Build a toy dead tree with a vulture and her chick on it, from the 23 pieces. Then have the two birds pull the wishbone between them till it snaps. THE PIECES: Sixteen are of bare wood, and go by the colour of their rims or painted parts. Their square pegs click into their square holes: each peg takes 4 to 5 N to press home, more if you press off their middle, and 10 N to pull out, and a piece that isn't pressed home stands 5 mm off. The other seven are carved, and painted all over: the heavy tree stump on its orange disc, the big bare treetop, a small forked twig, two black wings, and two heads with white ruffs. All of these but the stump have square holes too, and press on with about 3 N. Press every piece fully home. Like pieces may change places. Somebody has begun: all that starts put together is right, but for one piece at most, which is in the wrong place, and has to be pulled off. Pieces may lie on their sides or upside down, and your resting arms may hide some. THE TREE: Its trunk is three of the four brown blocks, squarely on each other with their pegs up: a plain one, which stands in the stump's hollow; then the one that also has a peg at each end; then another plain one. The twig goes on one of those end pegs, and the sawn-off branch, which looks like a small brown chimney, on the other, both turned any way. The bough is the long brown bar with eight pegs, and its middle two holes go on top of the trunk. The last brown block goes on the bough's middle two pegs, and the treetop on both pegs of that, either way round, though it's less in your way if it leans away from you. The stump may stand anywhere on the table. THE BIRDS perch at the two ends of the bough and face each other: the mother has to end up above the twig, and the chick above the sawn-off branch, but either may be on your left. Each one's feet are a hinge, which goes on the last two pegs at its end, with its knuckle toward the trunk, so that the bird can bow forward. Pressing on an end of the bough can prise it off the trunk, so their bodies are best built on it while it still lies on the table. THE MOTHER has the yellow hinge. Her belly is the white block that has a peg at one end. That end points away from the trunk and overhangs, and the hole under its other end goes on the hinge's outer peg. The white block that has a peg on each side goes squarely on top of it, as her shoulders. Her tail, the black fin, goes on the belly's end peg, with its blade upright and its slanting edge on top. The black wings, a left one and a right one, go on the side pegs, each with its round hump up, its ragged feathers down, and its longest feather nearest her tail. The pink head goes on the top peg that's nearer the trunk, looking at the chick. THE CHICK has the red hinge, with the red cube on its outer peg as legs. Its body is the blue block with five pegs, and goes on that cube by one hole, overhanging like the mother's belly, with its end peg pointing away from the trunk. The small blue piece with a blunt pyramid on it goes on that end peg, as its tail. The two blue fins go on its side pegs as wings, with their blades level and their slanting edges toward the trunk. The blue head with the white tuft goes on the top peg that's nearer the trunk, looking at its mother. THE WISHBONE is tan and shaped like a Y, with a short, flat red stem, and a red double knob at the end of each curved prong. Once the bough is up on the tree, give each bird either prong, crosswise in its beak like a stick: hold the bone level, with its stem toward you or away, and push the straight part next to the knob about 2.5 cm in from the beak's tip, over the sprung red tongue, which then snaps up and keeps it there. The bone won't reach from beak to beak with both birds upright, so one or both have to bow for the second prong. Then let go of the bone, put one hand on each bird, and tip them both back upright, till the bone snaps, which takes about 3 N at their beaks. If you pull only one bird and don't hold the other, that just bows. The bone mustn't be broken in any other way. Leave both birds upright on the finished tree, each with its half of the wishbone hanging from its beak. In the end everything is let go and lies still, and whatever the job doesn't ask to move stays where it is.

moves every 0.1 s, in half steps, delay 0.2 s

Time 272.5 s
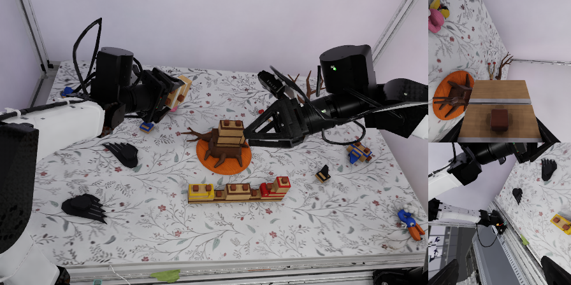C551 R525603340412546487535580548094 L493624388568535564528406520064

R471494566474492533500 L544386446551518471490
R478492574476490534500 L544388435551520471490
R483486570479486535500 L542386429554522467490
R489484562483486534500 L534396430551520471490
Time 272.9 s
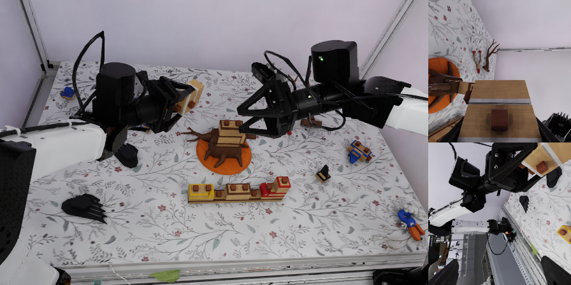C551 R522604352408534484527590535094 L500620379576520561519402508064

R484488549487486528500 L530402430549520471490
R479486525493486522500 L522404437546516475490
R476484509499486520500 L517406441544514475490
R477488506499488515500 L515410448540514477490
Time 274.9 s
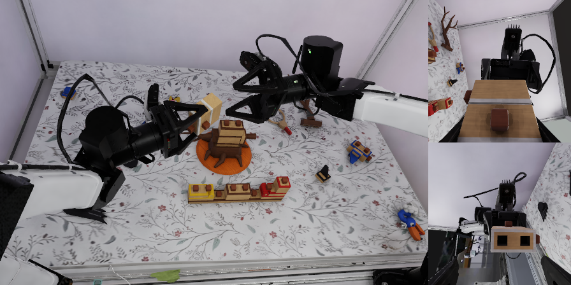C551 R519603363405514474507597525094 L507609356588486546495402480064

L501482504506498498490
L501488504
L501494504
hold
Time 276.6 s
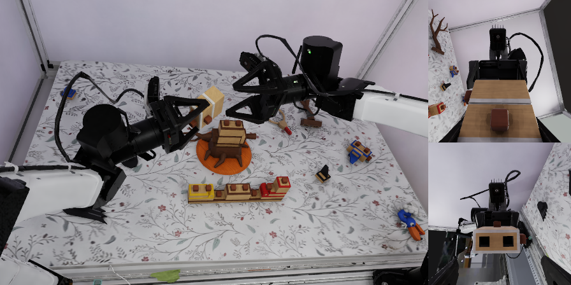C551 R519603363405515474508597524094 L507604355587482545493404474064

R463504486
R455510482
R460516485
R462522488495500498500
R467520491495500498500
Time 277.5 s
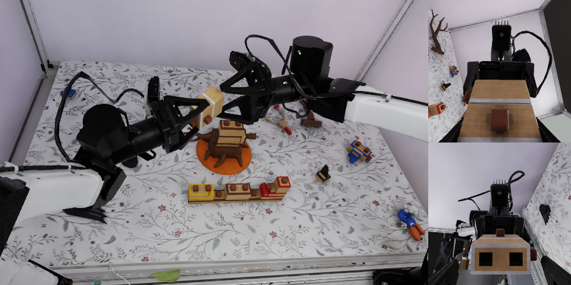C551 R512603361404515474508596526094 L507604355587482545493404474064

R473516491493500498500
R478516493
R482512496
R486510497
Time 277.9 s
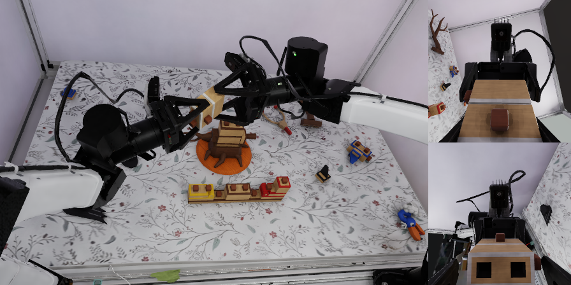C551 R510603360404515474508596526094 L507604355587482545493404474064

R486510497
R487510494
R487510494
R490510495
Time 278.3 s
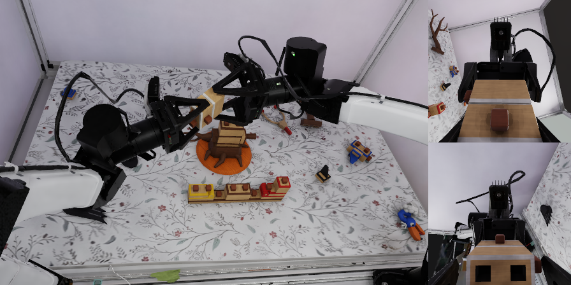C551 R509603360404515475509596525094 L508604355587482545493404474064

R493508498
R496502499
hold
hold
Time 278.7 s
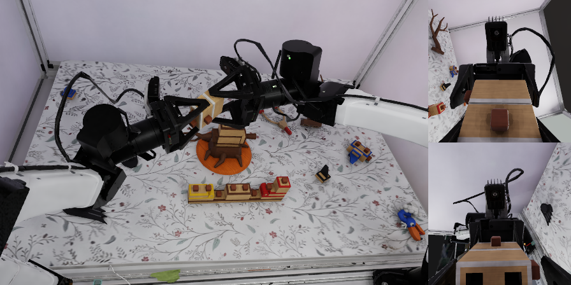C551 R507605359405515474509597523094 L508604355587482545493404474064

hold
hold
hold
R502500499502500499467
R502500499500500500467
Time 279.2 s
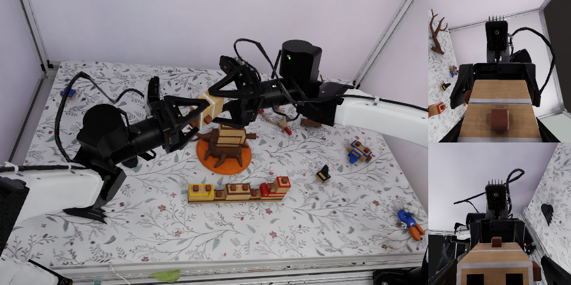C551 R507605359405515474508597523094 L508604355587482545493404474064

R502500499500500500478
R502500499500500500488
R502500499500500500488
R502500499500500500488
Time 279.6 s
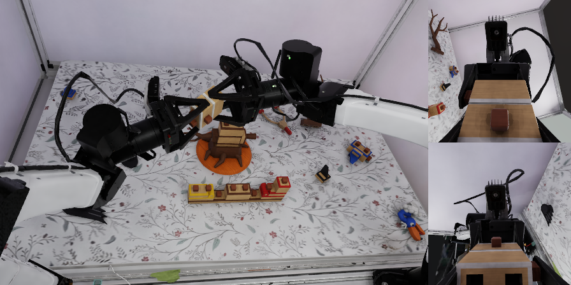C551 R507605359405515474509597523074 L507604355587482545493404474064

L500502500500500500523
L498502501500500500523
L498502501500500500519
hold
L483506495
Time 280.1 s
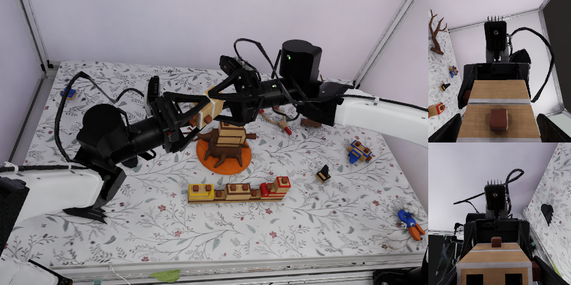C551 R507605359405515474509597523074 L507604355587481545493404474085

L469508490
L455510506492494503500
L445510518487490505500
L461508544476488509500
L478510568466486512500
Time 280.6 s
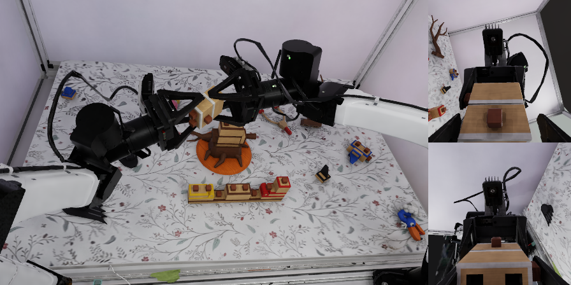C551 R507605359405515474509597523074 L503602356586480547493404472085

L492508577462486514500
L493512586459480517500
L488528594453476522500
L487540579454476521500
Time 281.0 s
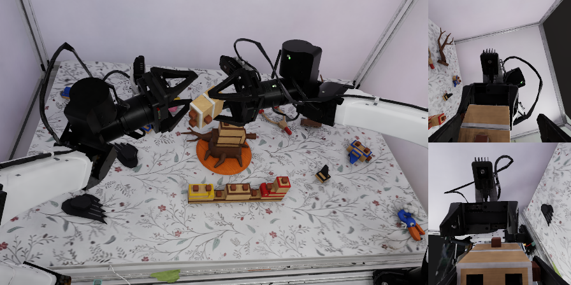C551 R507605359405515474509597523074 L501597365584486553497403478085

L483540575453474524500
L481542569450474527500
L478542568446472533500
L471546560445470537500
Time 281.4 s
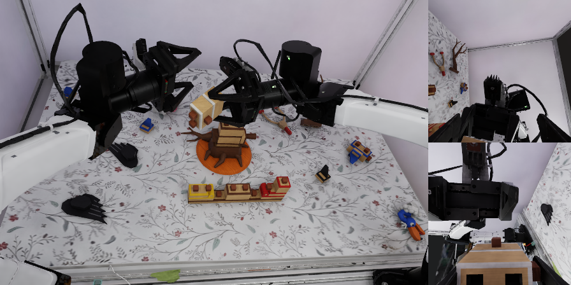C551 R507605359405515474509597523074 L500594377578500562506400492085

L464570541442470540500
L457590528441470543500
L454608515443474547500
L453614505443476548500
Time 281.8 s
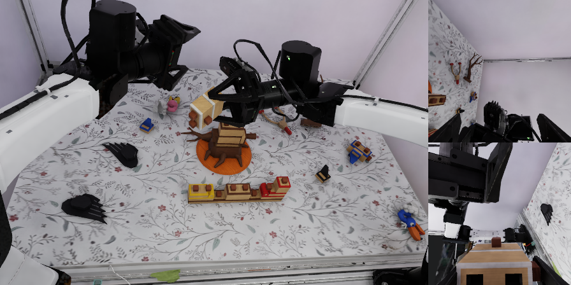C551 R507605359405515474509597523074 L497592388568521571519402511085

L449618493445480548500
L448620487448482549500
L447624479450484548500
L446628475450486550500
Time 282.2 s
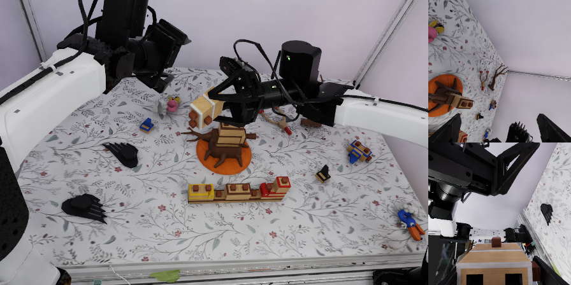C551 R507605359405515474509597523074 L492603392552548571534412534085

L458600473461490538500
L457596471464492536500
L457594469467494538500
L462584471470494534500
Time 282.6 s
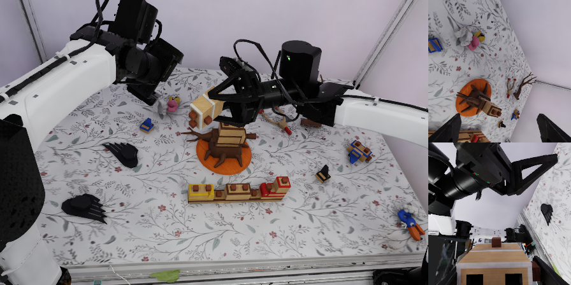C551 R507605359405515474509597523074 L486617391537569562547428551085

L459594470468496535500
L458596466468496535500
L458590466470498534500
L454596461467498538500
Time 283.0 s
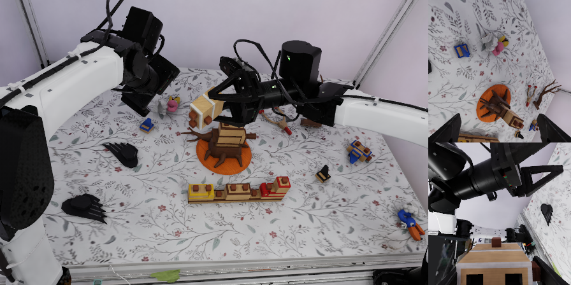C551 R507605359405515474509597523074 L482628389525580555555442560085

L451604454463500539500
L452598451464500536500
L448600445463500539500
L444600440461502540500
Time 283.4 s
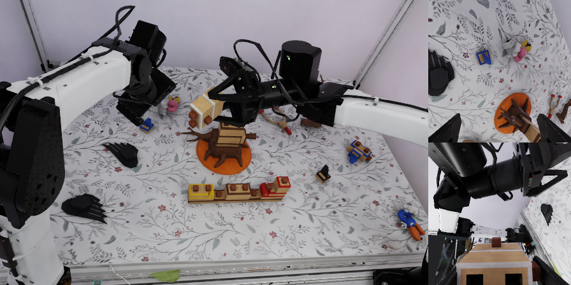C551 R507605359405515474509597523074 L477639388512588547562457566085

L448594438462502537500
L447590436462502535500
L451580437466502534500
L452568439469502531500
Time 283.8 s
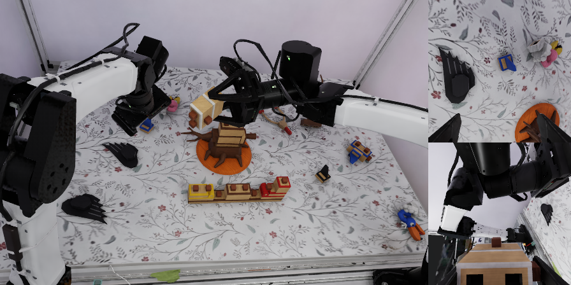C551 R507605359405515474509597523074 L472649385500593537567473569085

L457562441470502528500
L464550447472502523500
L468546452475500520500
L470544453478500516500
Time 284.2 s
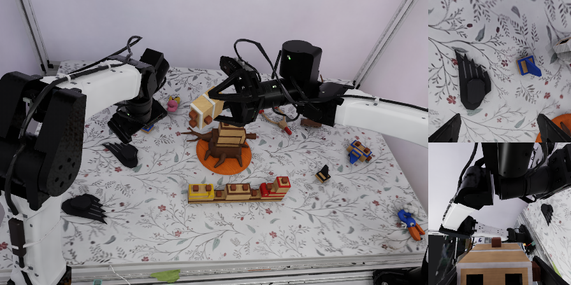C551 R507605359405515474509597523074 L468656382491595530570485570085

L471542455478500515500
L469544456480500514500
L470544460480498514500
L468544460480498514500
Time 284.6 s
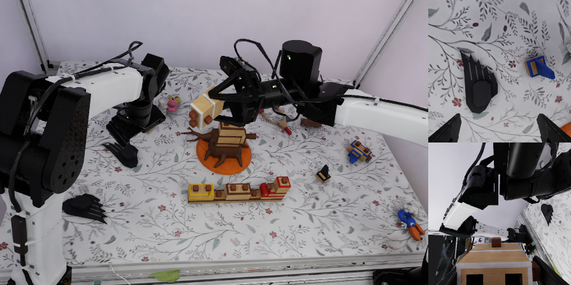C551 R507605359405515474509597523074 L467659381488596527571489570085

L472538463483498513500
L472532465485498512500
L474526465484498510500
L476522468486498509500
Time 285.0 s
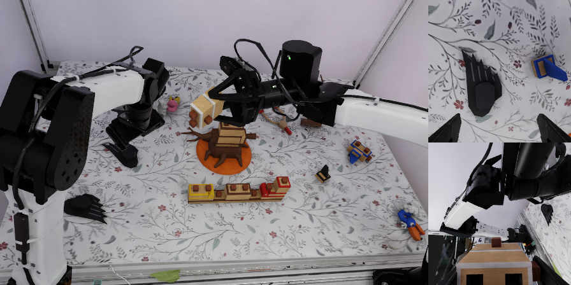C551 R507605359405515474509597523074 L466662380486596525572493569085

L478522468486498509500
L479522467486498509500
L480520469488498507500
L485514476489498506500
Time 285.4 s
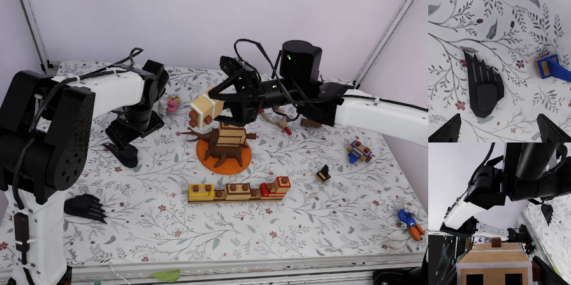C551 R507605359405515474509597523074 L466663379485596524572494569085

L489508483492498503500
L492504490494498502500
L496502495
hold
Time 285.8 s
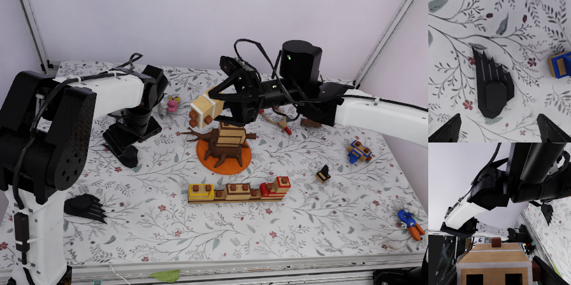C551 R507605359405515474509597523074 L464665376483596520572498570085

hold
hold
L501496504
L501496504
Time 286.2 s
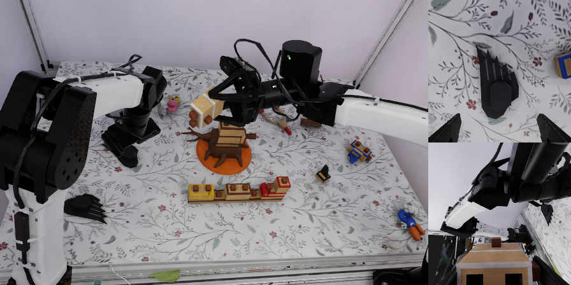C551 R507605359405515474509597523074 L463665376482597518572500570085

L501496504
L501496504
L501498504
L501498504
L498512507502500499467
L495524508502500499467
L495528508502500499479
L496534506
L498534505
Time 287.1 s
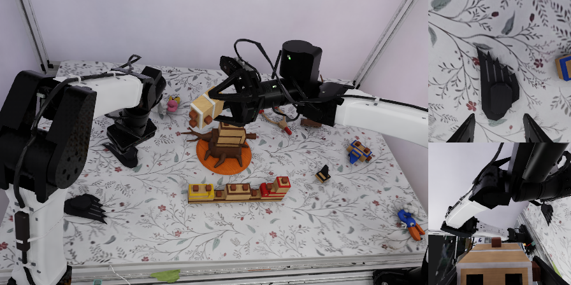C551 R507605359405515474509597523074 L463666376482597518571500570053

L498532507
L498530507
L498524505
L498524505
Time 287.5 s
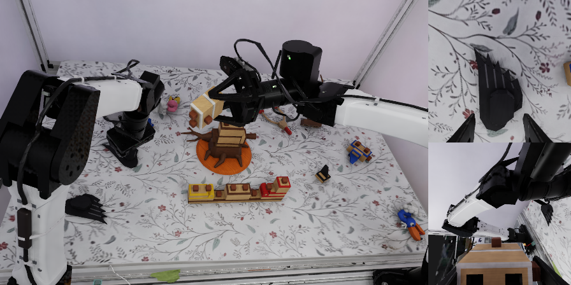C551 R507605359405515474509597523074 L462670377482597518570500571053

L498524505
L499524504
L501520502
L502514499
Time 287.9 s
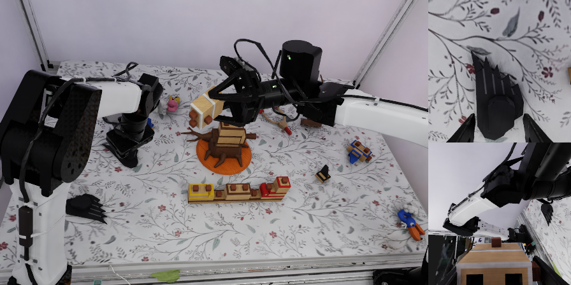C551 R507605359405515474509597523074 L461672377482597518570500571053

L502510499
L502510499
L502508499
L502508499
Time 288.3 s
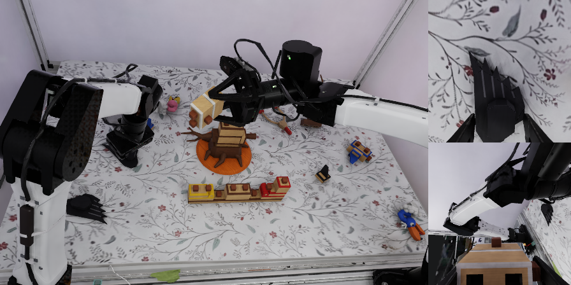C551 R507605359405515474509597523074 L461674378482597518570500571053

L501508497
L502504499
hold
hold
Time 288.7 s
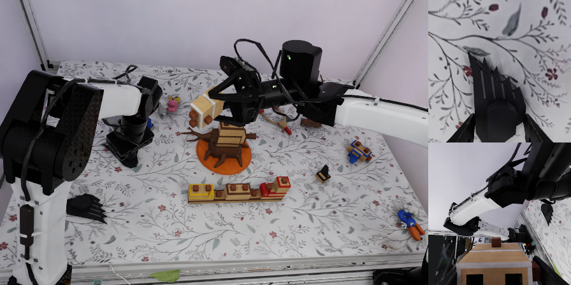C551 R507605359405515474509597523074 L461674377482597518571500570053

hold
L500500500500500500465
L500500500500500500465
L500500500500500500477
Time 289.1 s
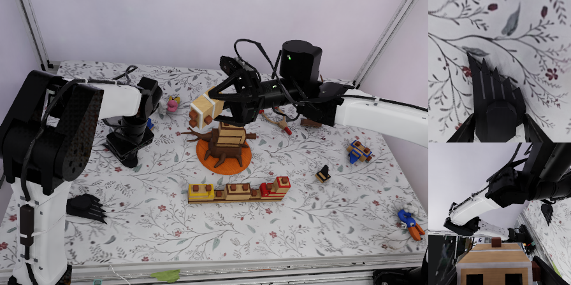C551 R507605359405515474509597523074 L461675377482597519571500570047

L500500500498500501489
L500500500498500501489
L500500500498500501489
hold
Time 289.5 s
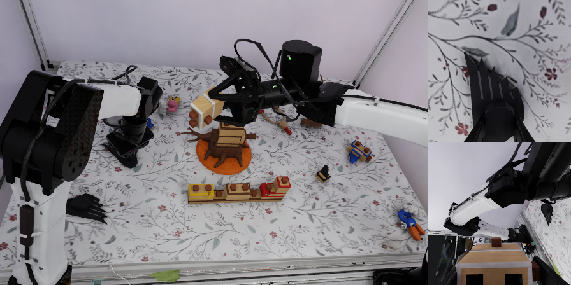C551 R507605359405515474509597523074 L461674378482597519571500570030

hold
hold
hold
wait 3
R513498506 L500486500
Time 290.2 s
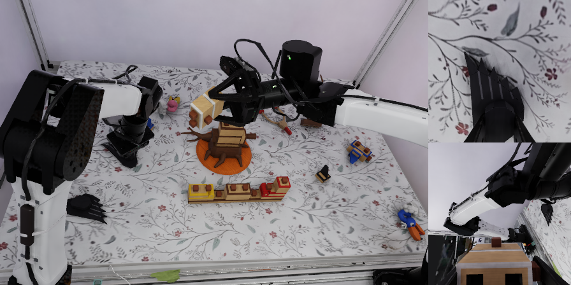C551 R507605359405515474509597523074 L461674378482597518571500570030

R528496511 L501472502
R556490518 L513448500504504492490
R578478521503498501490 L525426497506508487490
R563474509505496502490 L525434497506508487490
R550452490507490502490 L535424496510512479490
R537440472508486497490 L545420496514516474490
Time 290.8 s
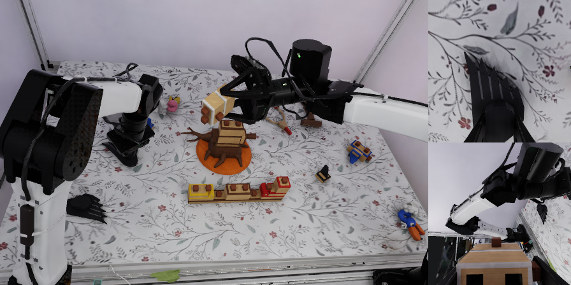C551 R515604364404515477510597523074 L462672377483597517572501569030

R534436464506482493490 L552422492514518469490
R536424453511480496490 L557422488515522467490
R540418441516476498490 L561428480513524465490
R540430428516474496490 L559440474511526466490
